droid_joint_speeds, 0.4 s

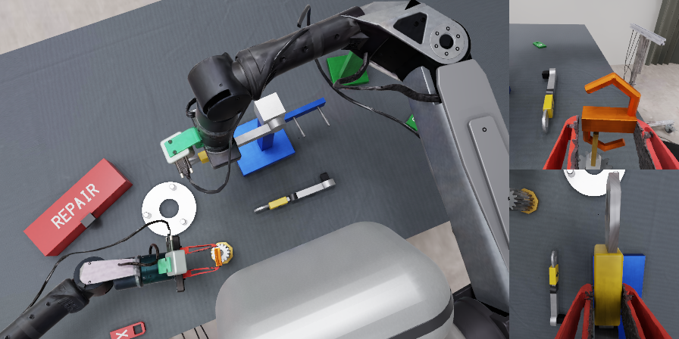R joints 51 171 -79 9 -81 1, 402 32 269, 0 16 -99, 100 3 0, 15. L joints -3 118 -56 120 -36 -76, 225 117 154, -23 -95 -18, -97 23 3, 36. Camera 204 34 919, 21 -9 -97, -39 -92 0

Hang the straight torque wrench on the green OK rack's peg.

[0.01, -0.01, 0.04, 0.00, 0.01, 0.03, 1.00, 0.00, 0.00, 0.00, 0.00, 0.00, 0.00, 1.00]
